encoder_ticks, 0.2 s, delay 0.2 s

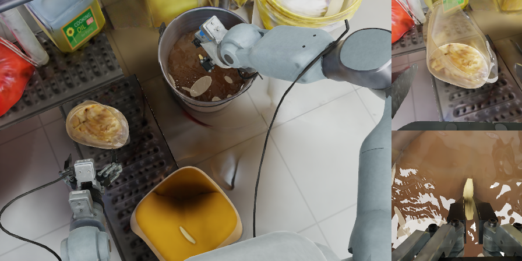R joints 19 65 -99 65 113 -24 8, 618 -138 168, 33 18 -93, 47 -88 0, 10. L joints 91 -76 -29 -116 -9 29 2, 433 214 245, 83 -11 -55, -14 -99 -1, 101. Camera 107 37 1437, 25 -7 -97, -28 -96 0
2266,2787,919,2793,3335,1773,2137,10,3085,1181,1716,730,1940,2382,2069,101

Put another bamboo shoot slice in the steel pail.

2172,2864,911,2630,3324,1785,2080,0,3085,1181,1716,730,1940,2382,2069,101
